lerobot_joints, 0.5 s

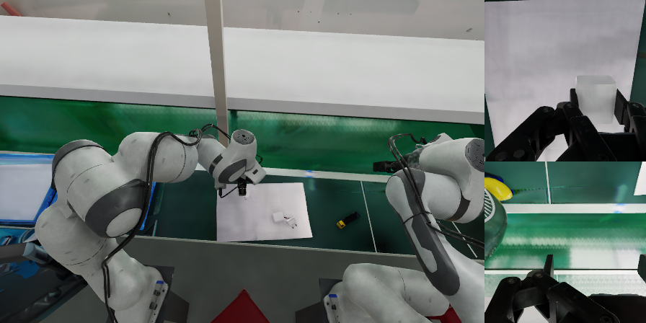R joints -4 -62 -6 -161 -3 127 -8, 350 -438 380, 46 -1 -89, 0 100 -1, 88. L joints -37 7 -6 -135 0 141 41, 379 42 123, 0 1 -100, 99 10 0, 40. Camera -129 21 1091, 55 2 -83, 7 -100 2
{"right_j1.pos": -4.2, "right_j2.pos": -61.8, "right_j3.pos": -6.2, "right_j4.pos": -161.0, "right_j5.pos": -3.4, "right_j6.pos": 126.9, "right_j7.pos": -8.1, "right_grip.pos": 100, "left_j1.pos": -36.6, "left_j2.pos": 6.7, "left_j3.pos": -6.0, "left_j4.pos": -134.6, "left_j5.pos": 0.1, "left_j6.pos": 140.8, "left_j7.pos": 40.5, "left_grip.pos": 45}

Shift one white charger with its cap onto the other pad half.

{"right_j1.pos": -4.2, "right_j2.pos": -61.8, "right_j3.pos": -6.2, "right_j4.pos": -161.0, "right_j5.pos": -3.4, "right_j6.pos": 126.9, "right_j7.pos": -8.1, "right_grip.pos": 100, "left_j1.pos": -35.9, "left_j2.pos": 6.4, "left_j3.pos": -6.4, "left_j4.pos": -134.6, "left_j5.pos": -0.2, "left_j6.pos": 140.6, "left_j7.pos": 41.2, "left_grip.pos": 0}
